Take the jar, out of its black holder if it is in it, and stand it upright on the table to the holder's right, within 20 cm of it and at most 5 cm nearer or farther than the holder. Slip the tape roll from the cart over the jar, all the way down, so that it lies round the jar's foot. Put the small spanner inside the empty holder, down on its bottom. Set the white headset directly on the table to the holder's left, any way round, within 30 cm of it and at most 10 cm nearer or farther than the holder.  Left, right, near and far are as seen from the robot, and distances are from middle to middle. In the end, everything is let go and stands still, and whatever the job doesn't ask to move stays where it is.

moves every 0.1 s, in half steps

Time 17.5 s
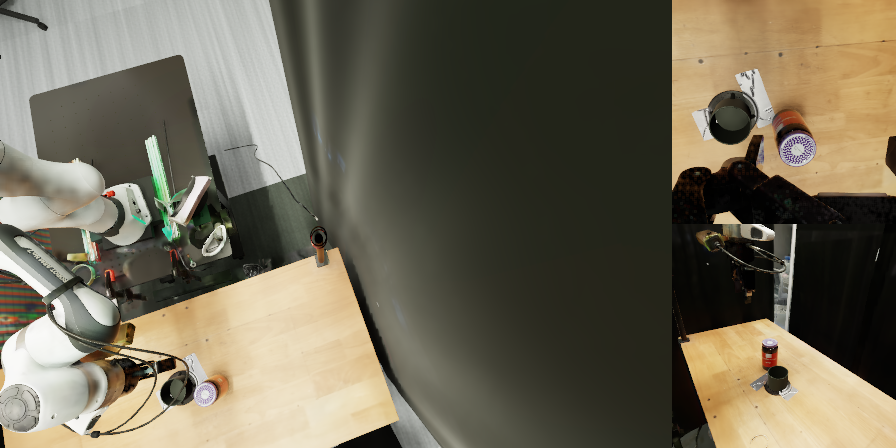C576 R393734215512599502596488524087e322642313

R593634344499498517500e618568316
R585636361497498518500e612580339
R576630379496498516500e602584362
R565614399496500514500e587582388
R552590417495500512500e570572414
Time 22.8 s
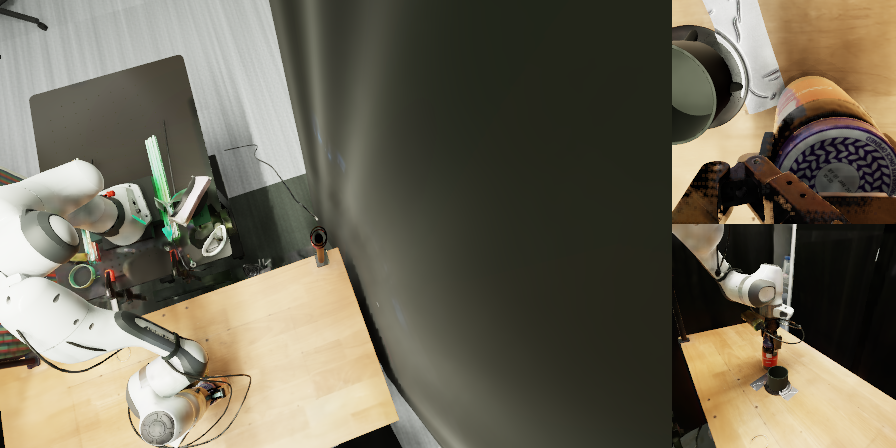C576 R404795191499600500596501526072e348666275

R499504504
R499504504
R499482504
R499458504
R499432504
R499404504
R500408506
R498422509
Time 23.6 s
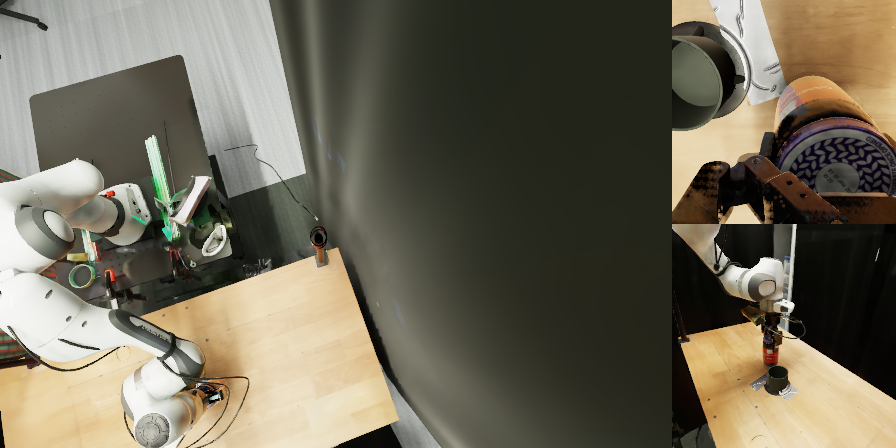C576 R404789191500600499596500527072e347664276

R499444511
R497462511
R497472509
R498482507
R499490502
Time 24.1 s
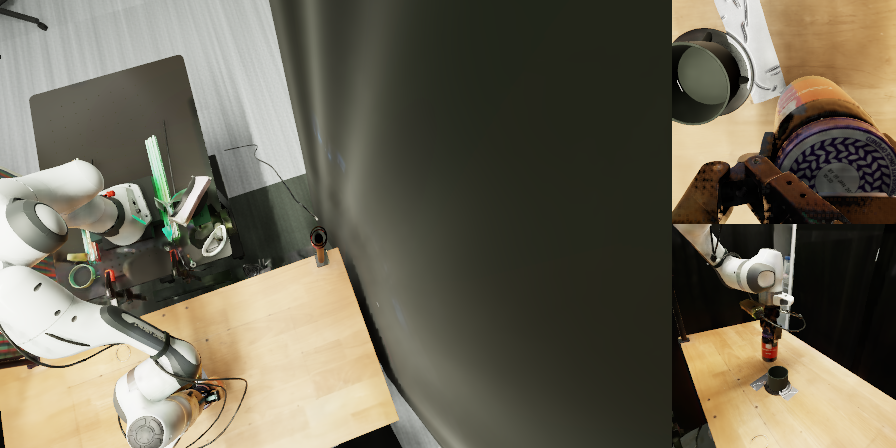C576 R404783192500600500596501527072e345661279

hold
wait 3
R481482493
R459460489
R433450487
R416446486
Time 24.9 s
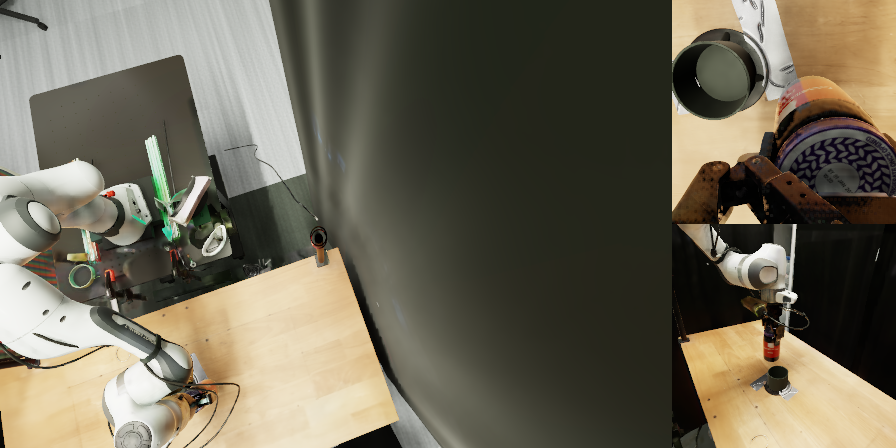C576 R398779190499600500596501527072e342659280

R408448486
R431466494
R432480496
R429492494
R418498491
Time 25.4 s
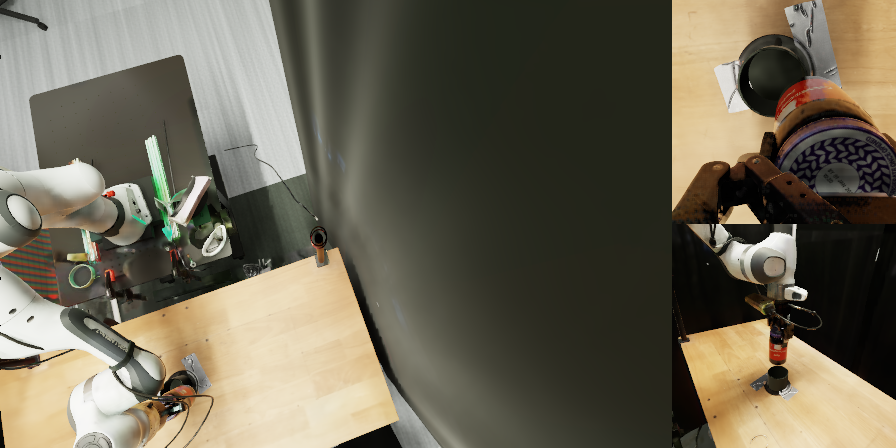C576 R383773188499600500596501527072e336655283

R434498491
R429496488
R428496484
R419496483
R437496484
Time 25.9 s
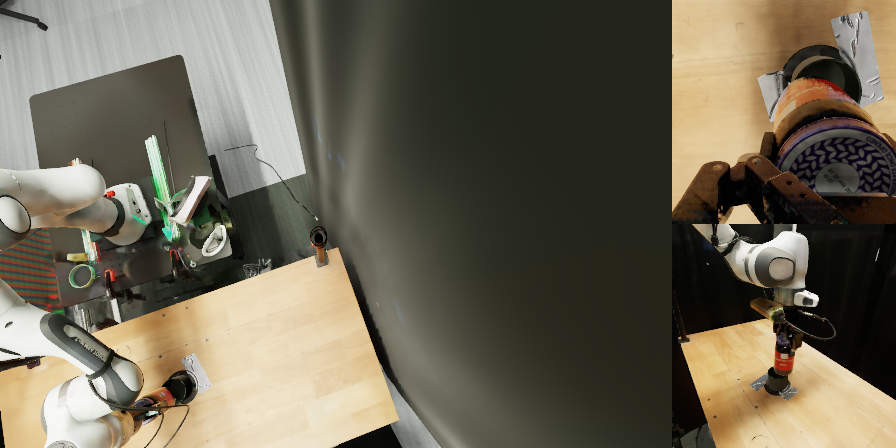C576 R368773186498600502596501527072e332653283

R434496482
R431498479
R422498478
R437498479
R433500479
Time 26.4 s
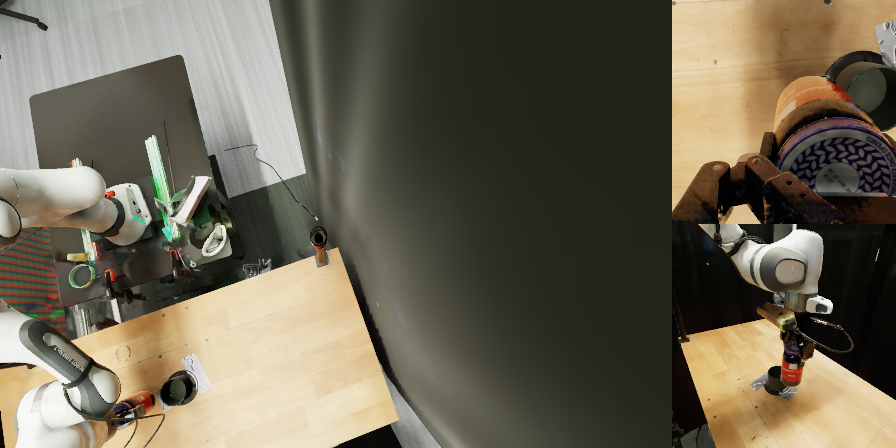C576 R354773183498600502596501527072e328652284

R430502477
R420504476
R439502479
R444520479
R450540480
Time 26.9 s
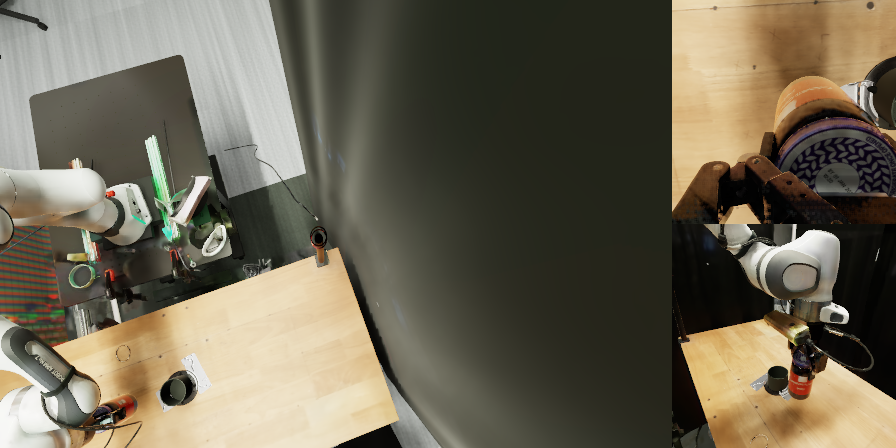C576 R341775181499600502596500527072e325652282

R465564481
R475584480
R488588481
R496584480
R500568479
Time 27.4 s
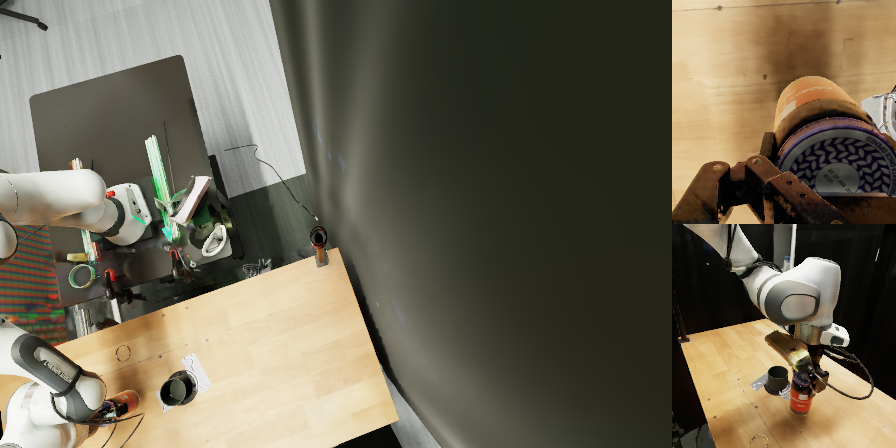C576 R336787182499600502596500527072e325655278

R502554479
R502540479
R502530479
R504524478
R504520480
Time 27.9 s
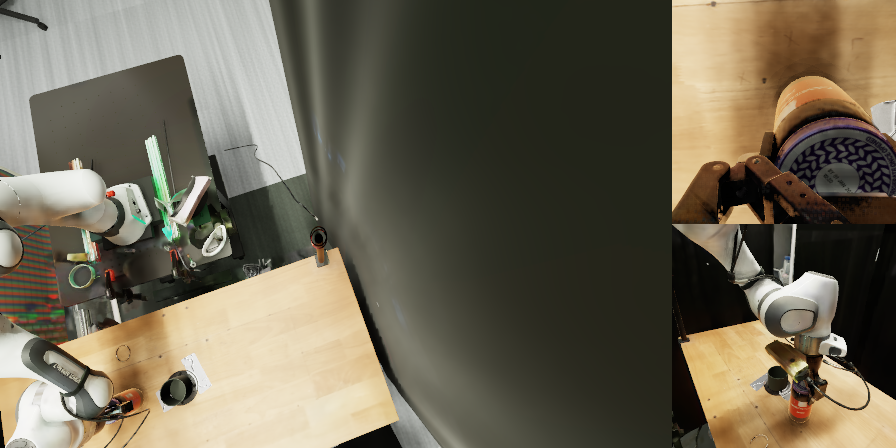C576 R336793182499600502596500527072e326658275

R504518480
R504516480
R502514480
R502512480
R502512480496502499515
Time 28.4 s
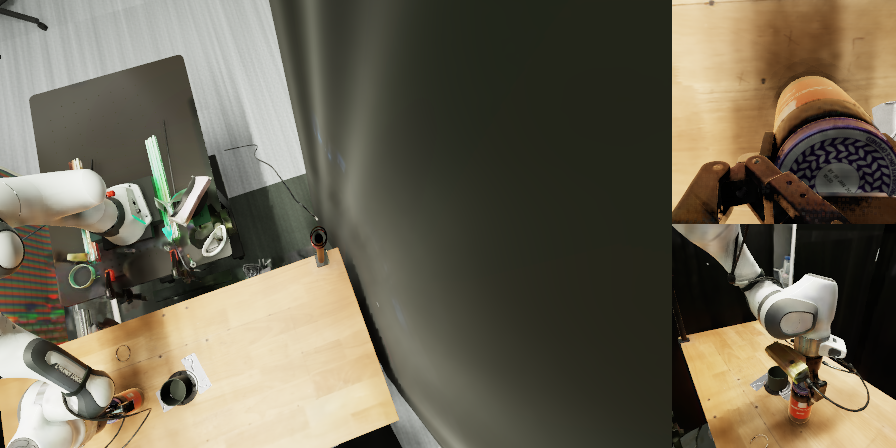C576 R336794182499600502596500527072e326658274

R502512480496502499515
R502510480496502499515
R502512485498500499508
R500516492
R498516494
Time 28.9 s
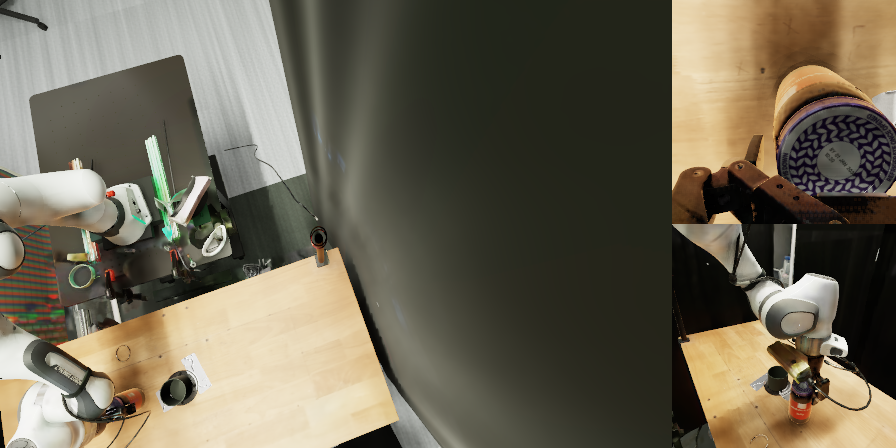C576 R337794179500600500596500527087e326659273

R497514497
R497508497
hold
hold
R498496501
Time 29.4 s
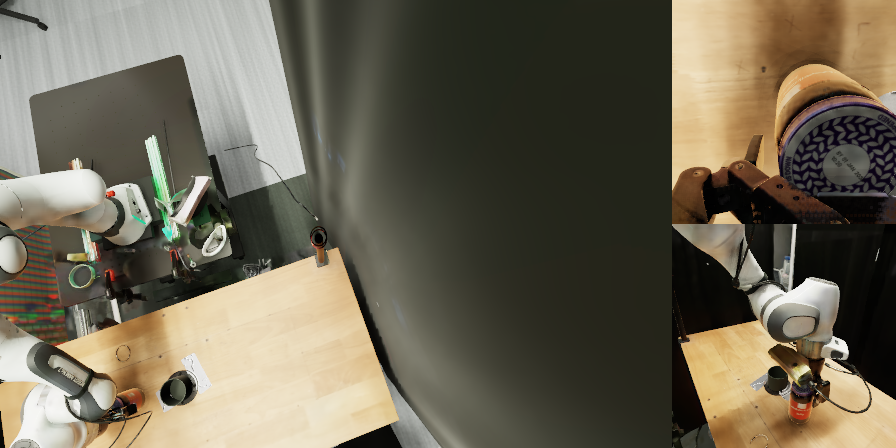C576 R337796179500600500596500527087e327660272

R499474502
R499452504
R500424506
R500402513
R494390523
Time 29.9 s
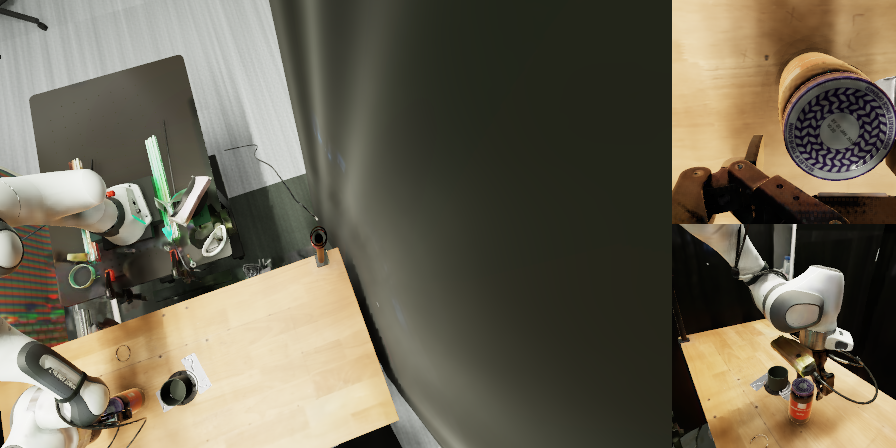C576 R337788177501600499596499527087e325657275

R489386533
R476388553
R463390572
R468422568
R476452559
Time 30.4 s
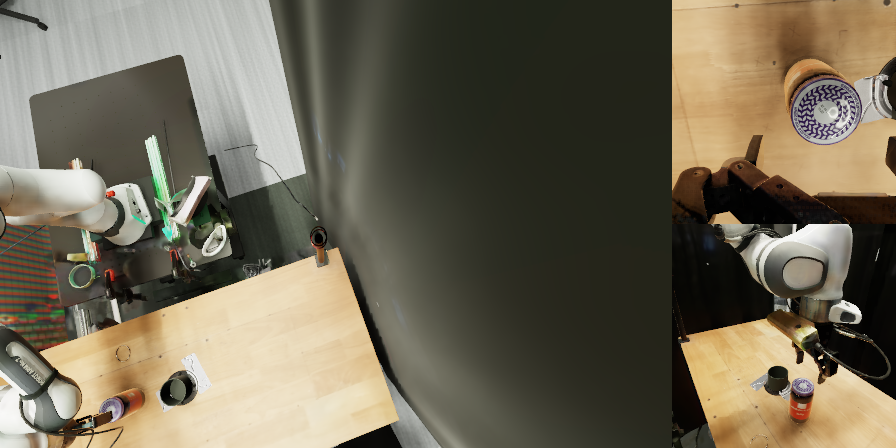C576 R334769180502600499596498526087e322650286

R487480546
R490496536504498505500
R492500530504498505500
R494498523
R498492515
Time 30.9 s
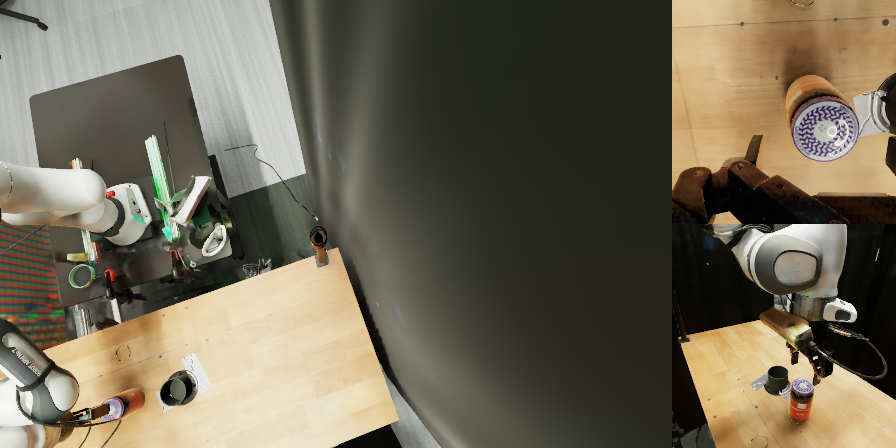C576 R332769185500600500596499528087e321648290

R500490508
R501492504
hold
hold
R499504498
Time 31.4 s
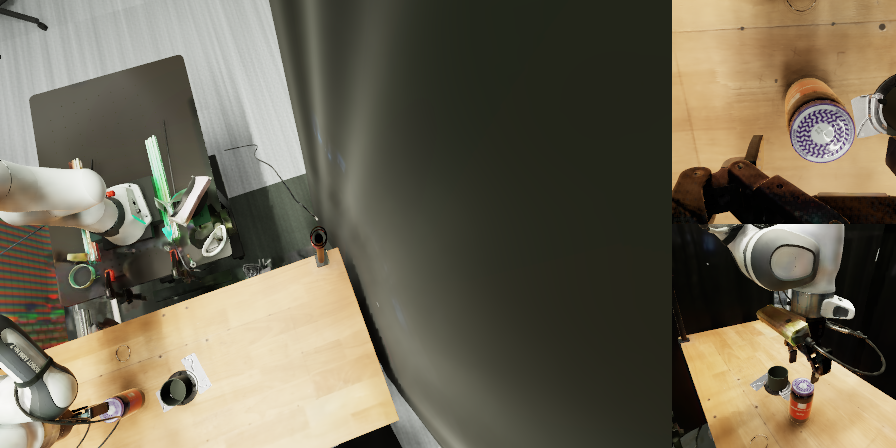C576 R332767186500600500596500527087e321647291

R499504496
R499504496
R501502496
R501502496
R501502496
R501502496
R501502496
R501502496
R501502496
R501502496
R501502496
R501502496
R501500496
R501500496
hold
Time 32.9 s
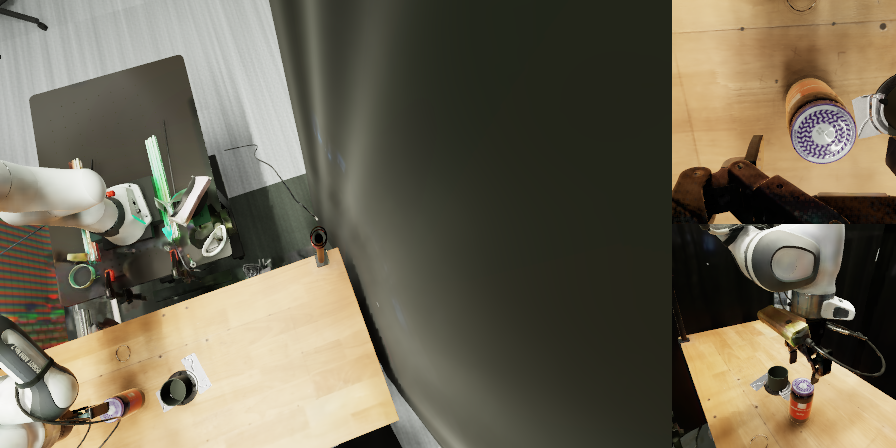C576 R332768186500600500596500527087e321648290

hold
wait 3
R479520515507502502500e500504492
R429568555528506508500e498516467
R356626619558510518500e493534435
R291670693586516522500e485554402
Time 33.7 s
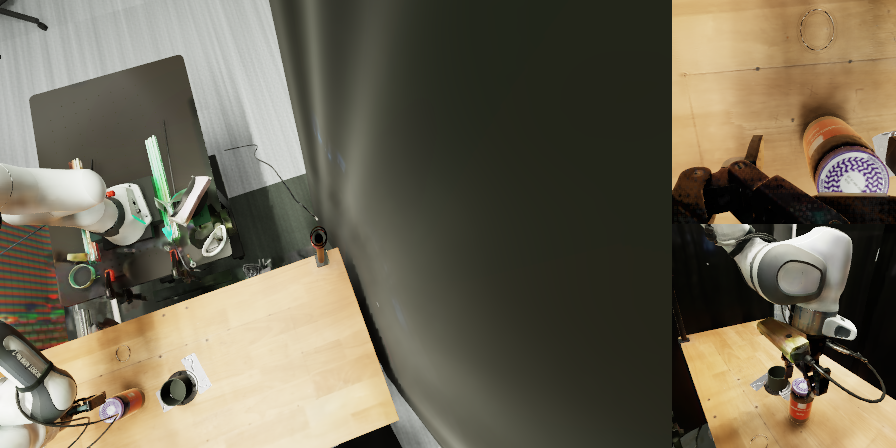C576 R321777196494598517597502523087e320650286

R332634655568512517500e486546419
R322626698579514514500e478560408
R326598741591516510500e472570406
R376560690573512505500e478552434
R381542699573516501500e469560432
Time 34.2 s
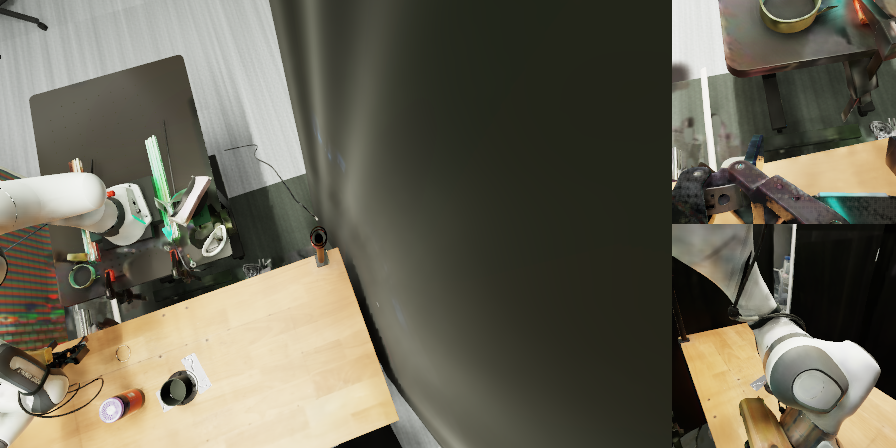C576 R286799235489575565599504512087e317661270

R402518688570516497500e469558440
R425502659560514497500e473548454
R456500597536508495500e481532470
R484496544519502494500
R504490513508500493500
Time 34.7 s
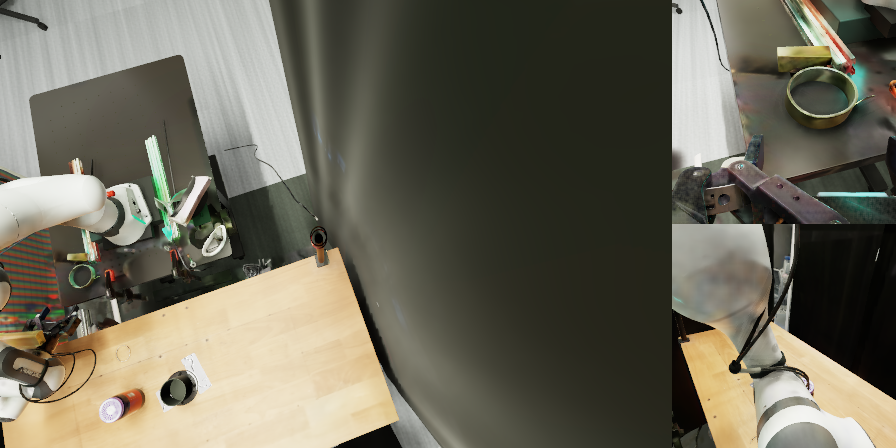C576 R274802258493554584600503506087e313669262

R509488503504498493500
R509488502502500493500
R508490506504500493500
R508492506502500493500
R507496504500500494500
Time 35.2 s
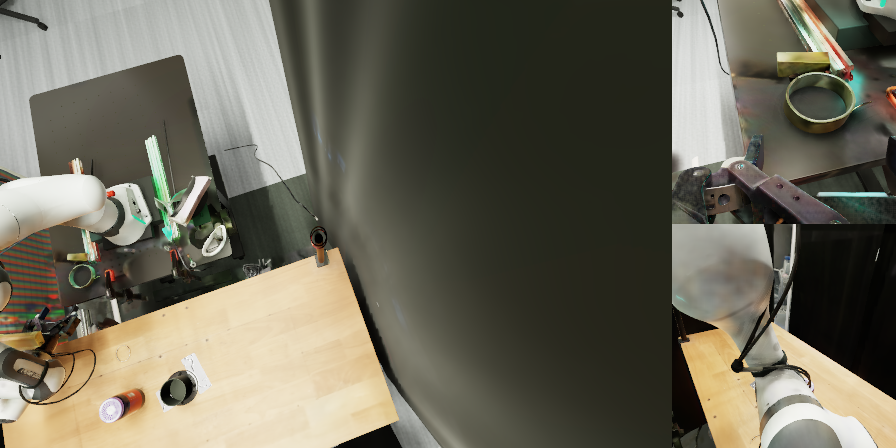C576 R274801258494552585600501507087e313669262

R507498502
R507498502
R505498503
R504498501
R504498501
R503500503
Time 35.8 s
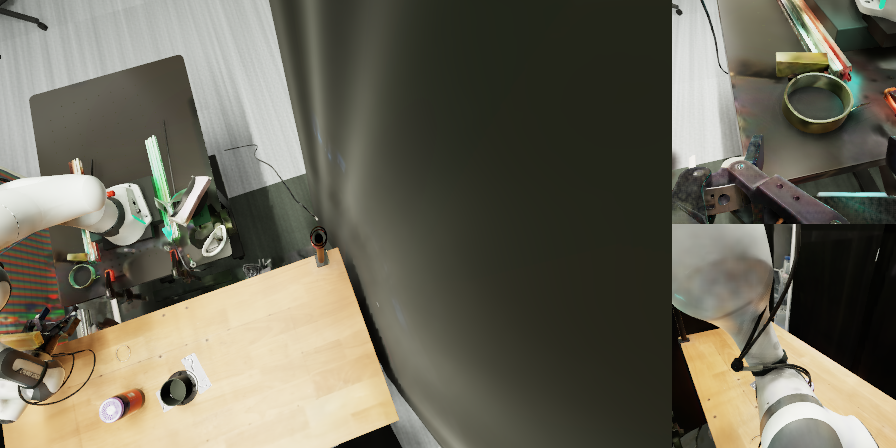C576 R274800257494553585600500507087e313668262

R503500503
R503500503
R503502503
hold
hold
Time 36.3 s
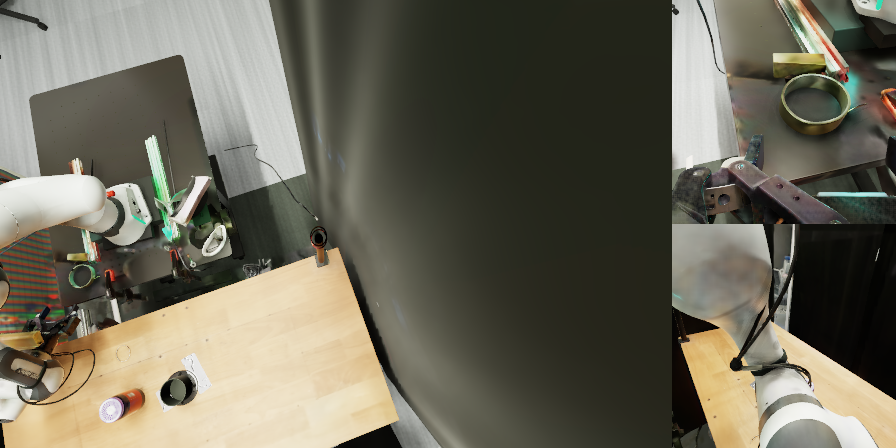C576 R275800258495553585600500506087e312668262

hold
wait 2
R501514516
R502524533
R501538552498502501500
R503546564499506502500
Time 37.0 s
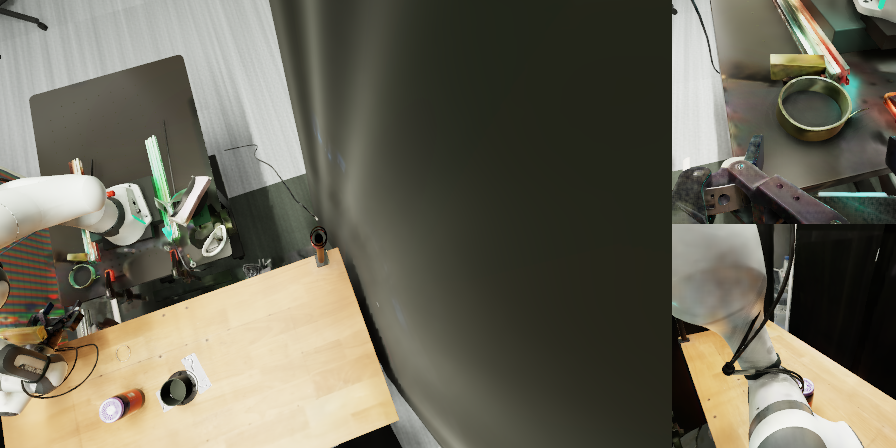C576 R276803263496552585600499506087e312668262

R501552566499508502500
R501554565499510502500
R496560556499508504500
R496566547499506504500
R494554529502504506500
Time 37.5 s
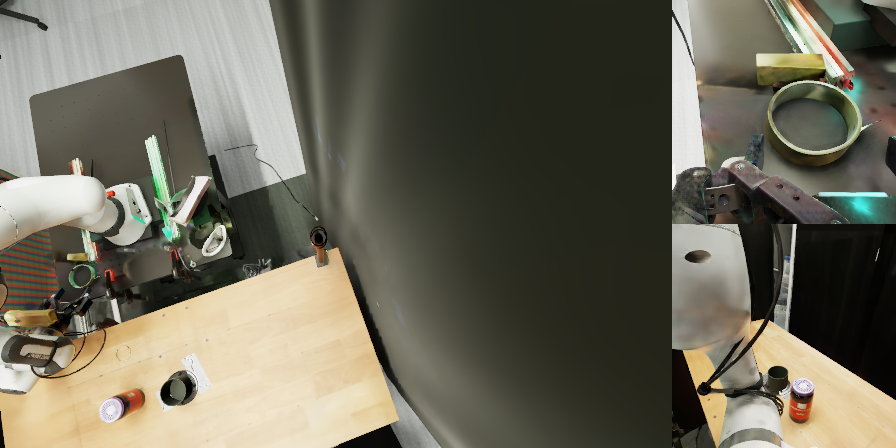C576 R276811274500553585600498502087e311669261

R494538516502502506500
R495526504
R495518497
R494514495
R493514496
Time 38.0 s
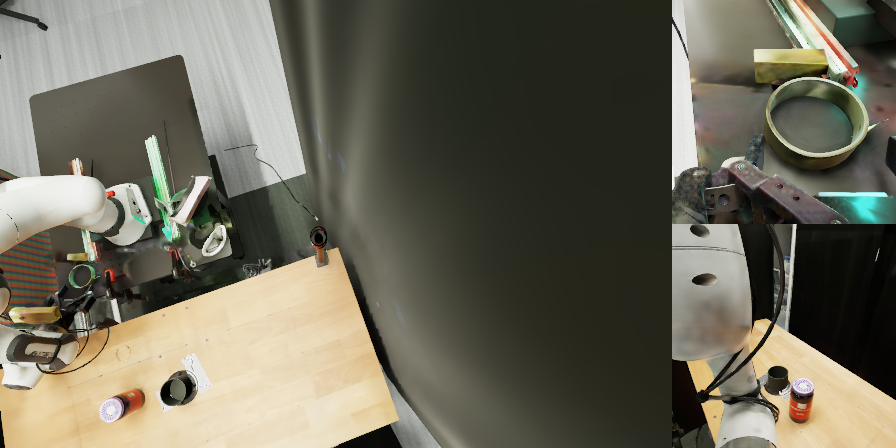C576 R277814275500553585600498501087e311671260

R495516504
R495516510
R496516514
R497514518
R498512521
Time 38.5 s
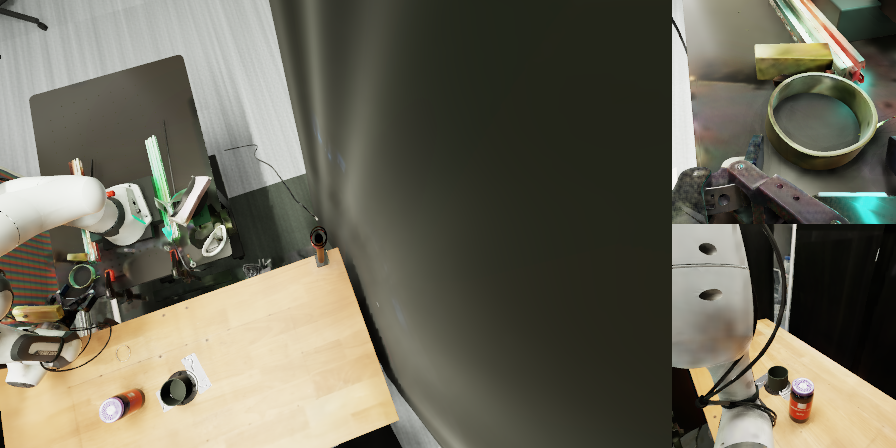C576 R276817277499553585600500501087e311673258

R499510523
R499506519
R500502513
R498500507
R497500505
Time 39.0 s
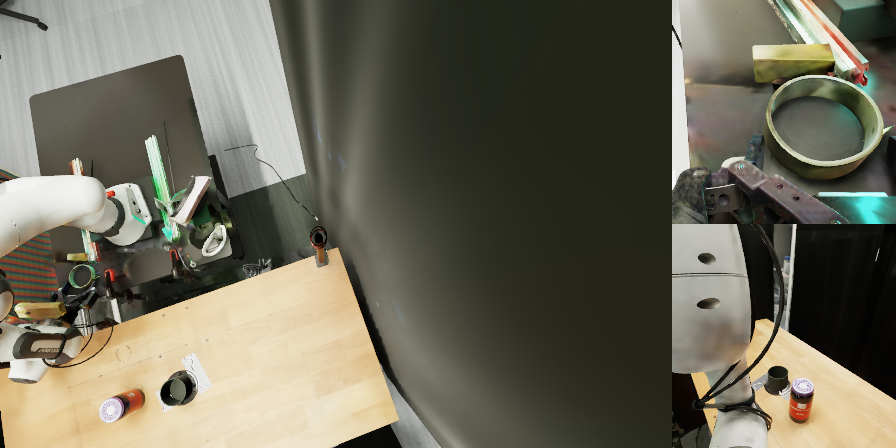C576 R276818279499553585600500501087e311673258

R497500505500500500474
R499498502500500500474
R499498502500500500476
R498498501500500500486
R498498501500500500487
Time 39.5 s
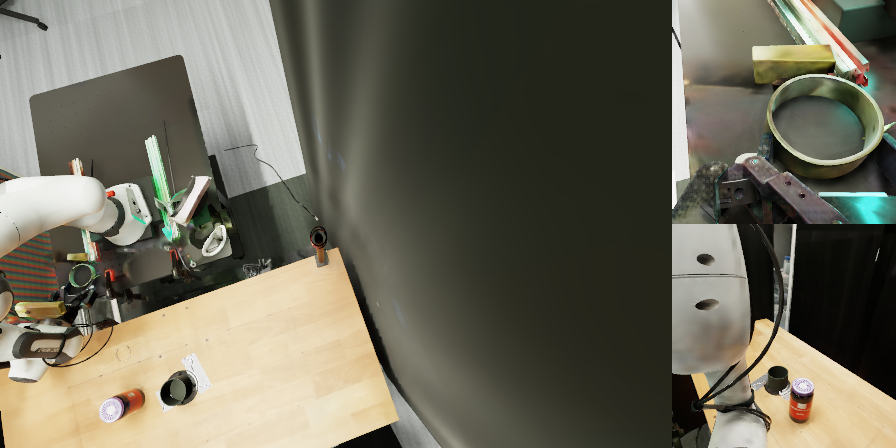C576 R276818279500553585600500501074e311673258

R498498501500500500487
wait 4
R498498499500492500490
R499498496500486500490
R498496492500474500490
R501496489500464500490
R506494486500458500490
R507494483498454501490
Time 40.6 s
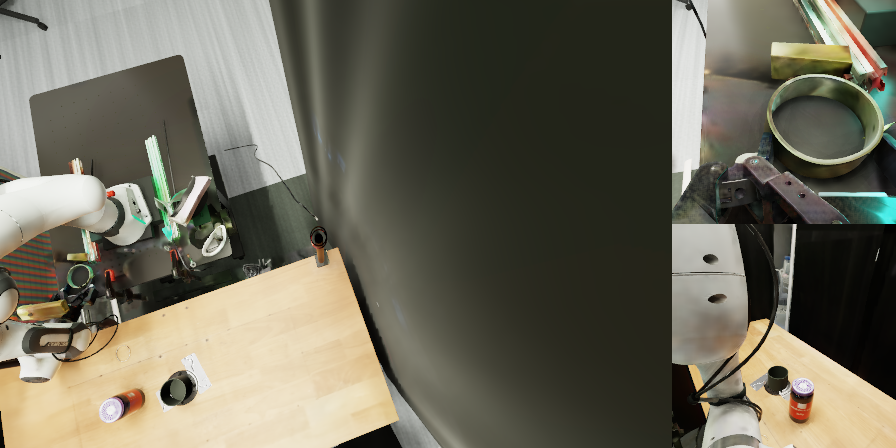C576 R275818279486552584599500516074e314673258

R507494483498454501490
R507492483498454499490
R507492488498468499490
R506492492500480500490
R503492495500490500514
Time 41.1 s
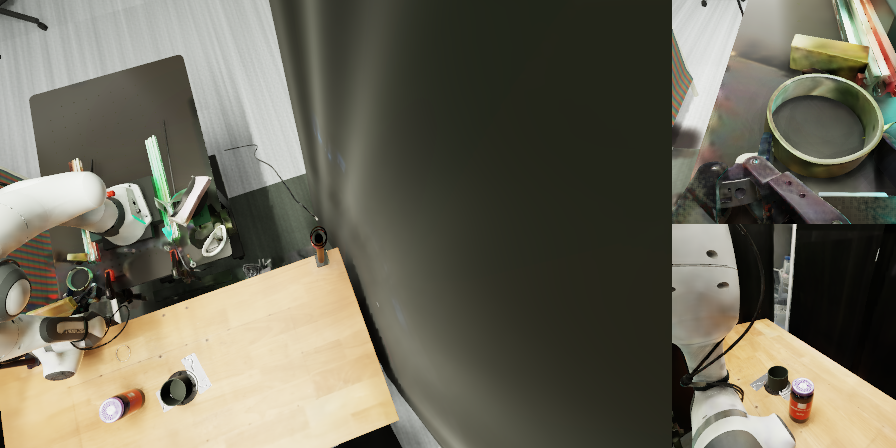C576 R275818277470553579593500536074e320671260

R501494496500494500514
R501494496498496501514
R501494496498496501506
R501494498
R502496499
